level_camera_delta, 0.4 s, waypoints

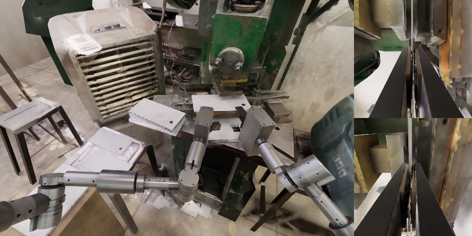R 242 415 508, -14 0 99, -1 100 -1, 2. L 122 414 503, 31 1 95, -1 100 0, 1. Base. Head 0 42. Camera 544, 0 67 74, 100 0 0

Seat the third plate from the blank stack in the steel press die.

R499500519500500500498 L499500519500500500499 B500500500 E500499
